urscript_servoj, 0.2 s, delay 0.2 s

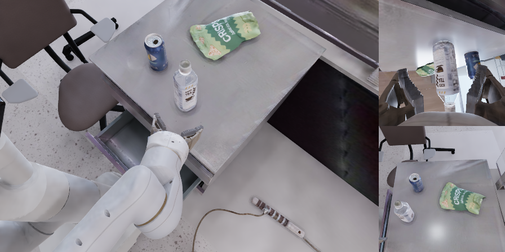R joints -93 15 91 91 23 46 -222, 385 -150 102, 68 41 -60, -45 89 10, 110. Camera 230 -327 676, 27 24 -93, 67 -74 0
servoj([-1.6201, 0.2625, 1.5820, 1.5966, 0.4076, 0.7980, -3.8727])
rq_move(102)

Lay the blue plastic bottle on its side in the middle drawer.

servoj([-1.5955, 0.2861, 1.6598, 1.6319, 0.3959, 0.6098, -3.9320])
rq_move(88)
